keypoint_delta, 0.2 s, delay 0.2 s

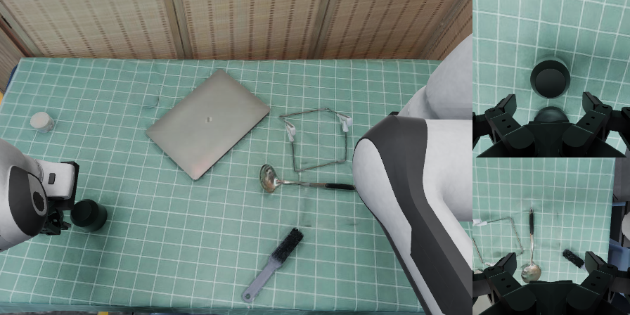R 242 564 201, 0 100 1, -4 1 -100, 85. L -401 762 197, 0 100 1, 5 1 -100, 85. Camera 873, -2 92 38, 100 2 0

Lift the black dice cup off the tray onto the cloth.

L451453497502499500502500500
